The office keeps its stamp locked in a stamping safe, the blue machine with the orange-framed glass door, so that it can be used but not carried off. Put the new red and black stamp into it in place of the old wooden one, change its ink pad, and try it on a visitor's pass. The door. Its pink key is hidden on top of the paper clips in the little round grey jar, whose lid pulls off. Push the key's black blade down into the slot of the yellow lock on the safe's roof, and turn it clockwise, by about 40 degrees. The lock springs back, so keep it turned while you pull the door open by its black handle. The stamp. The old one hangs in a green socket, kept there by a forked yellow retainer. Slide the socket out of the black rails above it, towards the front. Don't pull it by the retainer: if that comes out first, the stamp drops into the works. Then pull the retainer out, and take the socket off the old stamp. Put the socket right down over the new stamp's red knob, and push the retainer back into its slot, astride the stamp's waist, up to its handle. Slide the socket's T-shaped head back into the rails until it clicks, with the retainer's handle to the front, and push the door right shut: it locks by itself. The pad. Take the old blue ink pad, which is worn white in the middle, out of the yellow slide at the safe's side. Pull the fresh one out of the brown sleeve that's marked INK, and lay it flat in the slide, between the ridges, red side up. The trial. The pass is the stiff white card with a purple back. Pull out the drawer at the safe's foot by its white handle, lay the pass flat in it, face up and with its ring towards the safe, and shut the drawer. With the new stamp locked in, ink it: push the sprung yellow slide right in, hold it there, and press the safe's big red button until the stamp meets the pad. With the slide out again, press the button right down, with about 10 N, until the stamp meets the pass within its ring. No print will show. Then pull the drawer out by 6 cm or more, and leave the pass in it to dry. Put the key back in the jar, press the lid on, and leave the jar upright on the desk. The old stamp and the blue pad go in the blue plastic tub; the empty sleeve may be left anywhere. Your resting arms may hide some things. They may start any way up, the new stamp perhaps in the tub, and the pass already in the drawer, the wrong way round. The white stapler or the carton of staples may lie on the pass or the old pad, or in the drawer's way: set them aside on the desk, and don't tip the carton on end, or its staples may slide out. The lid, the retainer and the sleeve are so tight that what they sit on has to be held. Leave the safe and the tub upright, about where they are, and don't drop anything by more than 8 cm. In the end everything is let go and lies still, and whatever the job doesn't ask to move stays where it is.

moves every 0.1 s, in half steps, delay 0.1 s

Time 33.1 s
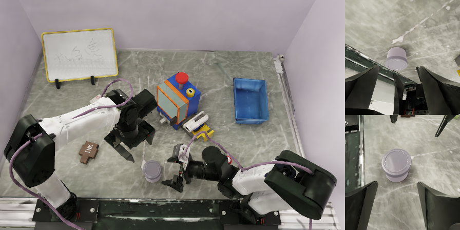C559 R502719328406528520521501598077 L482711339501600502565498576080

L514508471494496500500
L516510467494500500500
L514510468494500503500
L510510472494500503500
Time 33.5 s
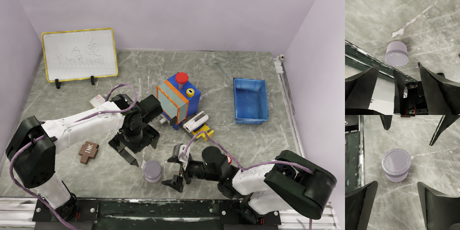C559 R502720328406529520521501598077 L485711336502600502565497576080

L507508478494498503500
L505510479494500503500
L508510479494500503500
L508510479494500503500
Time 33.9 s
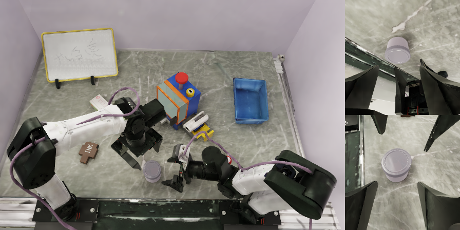C559 R502720328406529520521501598077 L487711334502600502566497575080

L505510482494498503500
L501510489494498503500
L499510493494498503500
L497510494494498503500
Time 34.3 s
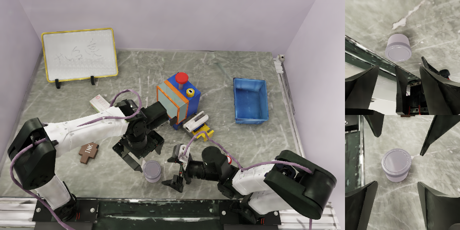C559 R502720328406529520521501598077 L488711332502600502566497575080

L497510494494498503500
L496510493494498503500
L496510496496498504500
L496510496496498504500
L494510497
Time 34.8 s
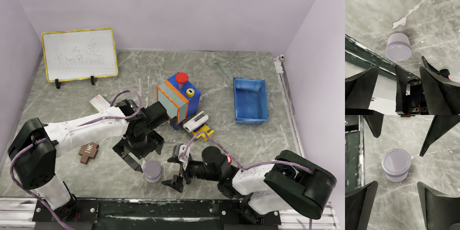C559 R502720328406529520521501598077 L488711332502600501566498575080

L494506497
L494502497
L494502497
L494502497
L494502497
L496500498
